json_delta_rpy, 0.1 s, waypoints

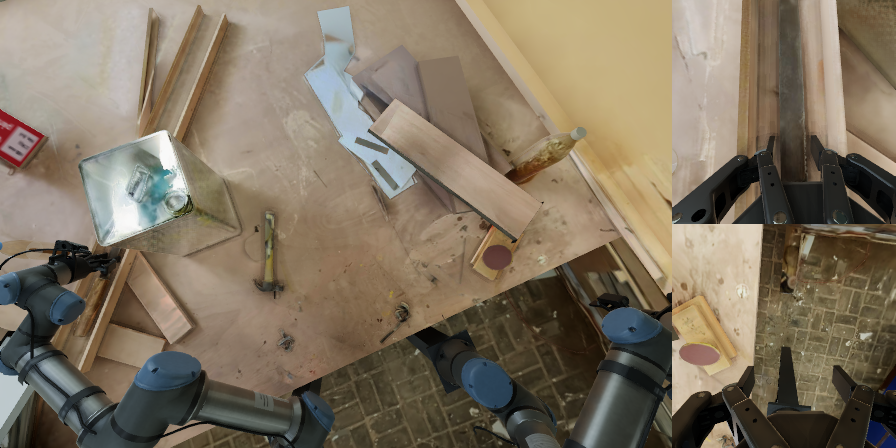R 42 -667 253, 0 -1 -100, -99 -13 0, 88. L 819 668 62, 26 -21 -94, -61 -79 1, 44. Camera 439 -38 1083, 17 -7 -98, -40 -92 0

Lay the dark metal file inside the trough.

{"right": {"position": {"x": -0.1, "y": -0.2, "z": 0.2}, "rotation": {"roll": 0.3, "pitch": 0.2, "yaw": 0.4}}, "left": {"position": {"x": 0.6, "y": 0.0, "z": 38.2}, "rotation": {"roll": 0.2, "pitch": -0.4, "yaw": 0.5}}}
